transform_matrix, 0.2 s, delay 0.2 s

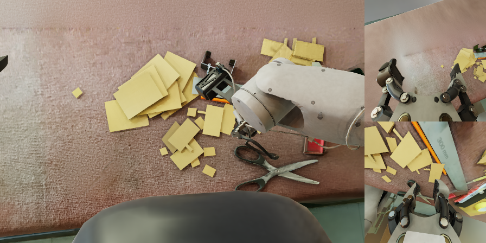R 360 -145 48, 2 -2 -100, 66 -75 3, 40. L 459 344 262, 81 -21 -55, -27 -96 -2, 121. Camera 184 3 928, 21 -1 -98, -3 -100 0
right matrix: 0.748 0.664 0.020 0.360 0.664 -0.748 -0.019 -0.145 0.002 0.027 -1.000 0.048; gripper: 0.040
left matrix: 0.524 -0.272 0.807 0.459 -0.168 -0.962 -0.214 0.344 0.835 -0.024 -0.550 0.262; gripper: 0.121

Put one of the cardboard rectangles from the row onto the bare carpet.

right matrix: 0.777 0.629 0.020 0.373 0.629 -0.777 -0.027 -0.158 -0.002 0.034 -0.999 0.048
